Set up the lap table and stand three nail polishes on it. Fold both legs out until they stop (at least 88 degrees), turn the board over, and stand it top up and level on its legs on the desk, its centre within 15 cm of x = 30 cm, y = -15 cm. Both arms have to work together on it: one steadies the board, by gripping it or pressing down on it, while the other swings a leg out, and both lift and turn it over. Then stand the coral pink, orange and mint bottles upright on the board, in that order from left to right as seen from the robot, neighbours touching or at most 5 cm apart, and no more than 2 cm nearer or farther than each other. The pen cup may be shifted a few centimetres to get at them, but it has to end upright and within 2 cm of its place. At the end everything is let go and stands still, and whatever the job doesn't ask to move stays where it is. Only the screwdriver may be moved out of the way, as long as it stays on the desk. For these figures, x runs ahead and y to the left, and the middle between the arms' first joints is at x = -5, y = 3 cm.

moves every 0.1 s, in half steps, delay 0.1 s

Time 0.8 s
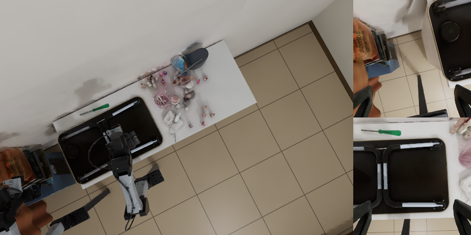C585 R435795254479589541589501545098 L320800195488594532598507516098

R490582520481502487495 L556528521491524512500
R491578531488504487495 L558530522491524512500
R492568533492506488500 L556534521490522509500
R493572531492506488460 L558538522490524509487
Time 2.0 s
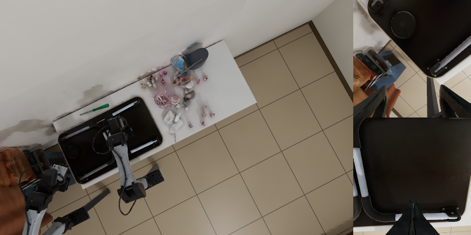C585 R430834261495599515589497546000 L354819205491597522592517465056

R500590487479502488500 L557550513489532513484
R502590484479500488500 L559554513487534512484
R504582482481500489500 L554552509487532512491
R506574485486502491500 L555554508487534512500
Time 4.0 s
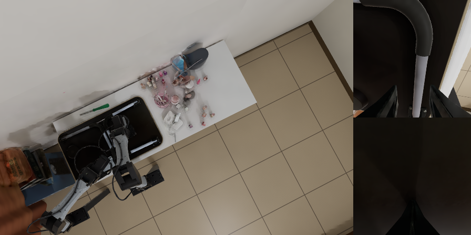C585 R429861260501600505589497546000 L392850214485599507549514414040

R511528476489502494500 L513512494492512504500
R512530474489502494500 L515510495492512504500
R511530476489502494500 L510508495494508504500
R511530476489502494500 L506504496494506504500
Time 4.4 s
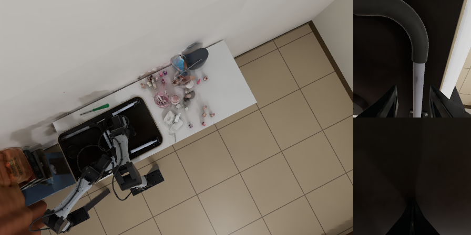C585 R429861260501600505589497546000 L394851214485599507545513412040

R511530476489502494500 L502502494495504502500
R511530476489502494500 L500502494495504502500
R511530476489502494500 L501502492495502502500
R511530476489502494500 L501502492495502502500
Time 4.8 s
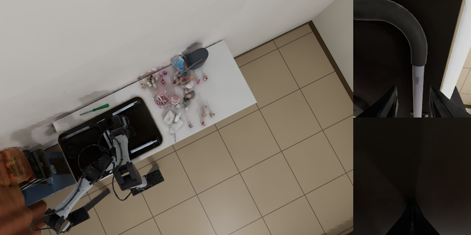C585 R429861260501600505589497546000 L394851214485599507545513411040

R512530474489502494500 L498502493495502502500
R512530474489502494500 L498502493495502502500
R511530476489502494500 L496500492
R511530476489502494500 L498500495
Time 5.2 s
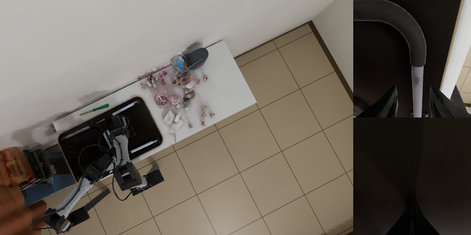C585 R429861260501600506589497546000 L394851214484599506544512411040

R511530476489502494500 L500500496
R511530476489502494500
R512530474489502494500
R512530474489502494500
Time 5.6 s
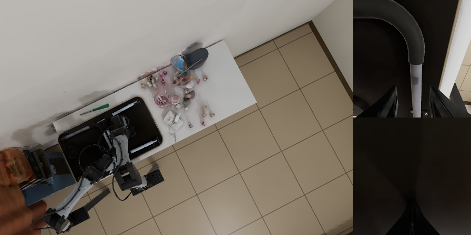C585 R429861260501600506589497546000 L394851213484599505544512411040

R511530476489502494500
R511530476489502494500
R511530476489502494500
R512530474489502494500 L500518500
R512530474489502494500 L498536499500496500500
R512530474489502494500 L496552500
R512530474488502493500 L493564502
R512530474488502493500 L496556505
R511530476488502493500 L497544509
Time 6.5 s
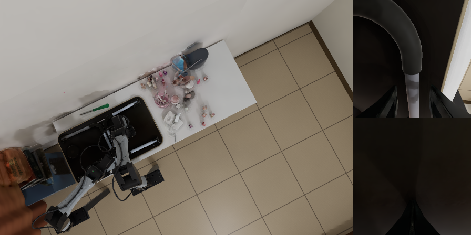C585 R429861260500600506589497546000 L394859212482598503543510411040

R511530476488502493500 L500526511505498498500
R511530476488502493500 L499516508
R511530476488502493500 L498510506503498499473
R511530476488502493500 L496510500502498501473
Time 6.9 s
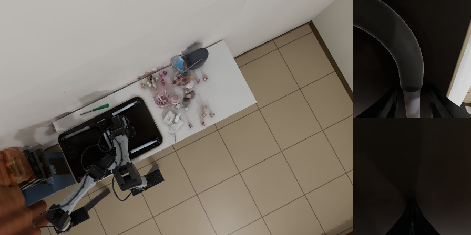C585 R429861260500600506589497546000 L394861213483599504544511411028

R511530476488502493500 L494510500500498500485
R511530476488502493500 L494510500
R511530476488502493500 L494510498
R511530476488502493500 L496510499
R511530476488502493500 L494484498507500486506
R511530476489502494500 L493456497515498471500
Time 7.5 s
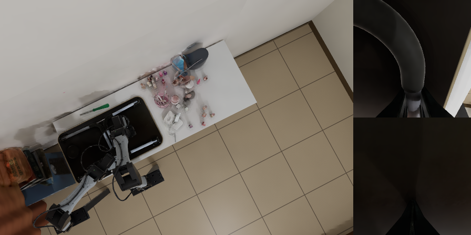C585 R429861260500600506589497546000 L394861213484599505545512411017

R511530476488502493500 L487432495521498461500
R511530476488502493500 L480406490522500457500
R511530476488502493500 L470392484523498455500
R511530476488502493500 L461390479523498455500
